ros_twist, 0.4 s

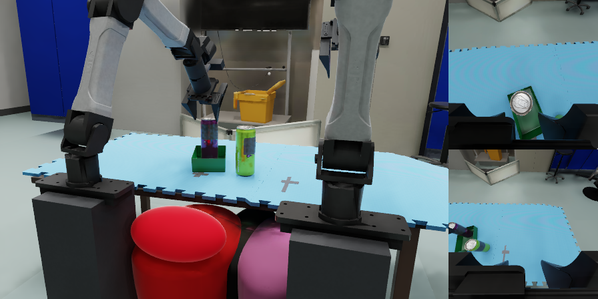R 336 -247 314, 73 1 -69, 2 -100 1, 73. L 467 163 166, 62 -4 -78, -7 -100 -1, 74. Camera -533 -229 346, 92 30 -26, 31 -95 0

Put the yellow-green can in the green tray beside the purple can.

right_twist: {linear: {x: 0.000, y: 0.000, z: 0.000}, angular: {x: 0.00, y: 0.00, z: 0.00}}
right_gripper: {position: 0.073}
left_twist: {linear: {x: -0.089, y: -0.129, z: 0.067}, angular: {x: 0.01, y: 0.00, z: -0.39}}
left_gripper: {position: 0.074}
